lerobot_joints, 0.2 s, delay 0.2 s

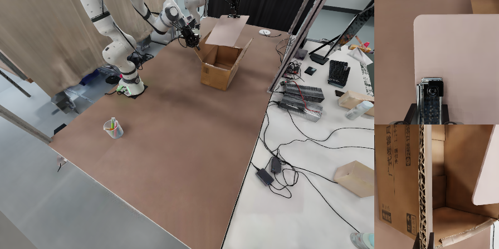R joints 4 -19 50 -146 -47 154 3, 370 -138 263, 68 4 -73, 73 2 68, 7. L joints -26 18 -23 -79 26 88 -46, 518 175 411, 16 29 -94, 0 -96 -29, 26. Camera 846 -1152 849, -29 50 -82, 87 49 -1
{"right_j1.pos": 3.6, "right_j2.pos": -18.7, "right_j3.pos": 50.2, "right_j4.pos": -145.7, "right_j5.pos": -46.7, "right_j6.pos": 153.7, "right_j7.pos": 2.6, "right_grip.pos": 8, "left_j1.pos": -25.6, "left_j2.pos": 17.9, "left_j3.pos": -22.6, "left_j4.pos": -78.6, "left_j5.pos": 25.9, "left_j6.pos": 87.8, "left_j7.pos": -46.2, "left_grip.pos": 29}

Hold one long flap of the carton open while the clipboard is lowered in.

{"right_j1.pos": 1.5, "right_j2.pos": -21.5, "right_j3.pos": 52.2, "right_j4.pos": -147.8, "right_j5.pos": -49.7, "right_j6.pos": 154.2, "right_j7.pos": 7.0, "right_grip.pos": 0, "left_j1.pos": -27.0, "left_j2.pos": 20.5, "left_j3.pos": -22.5, "left_j4.pos": -75.3, "left_j5.pos": 27.7, "left_j6.pos": 86.4, "left_j7.pos": -47.6, "left_grip.pos": 0}
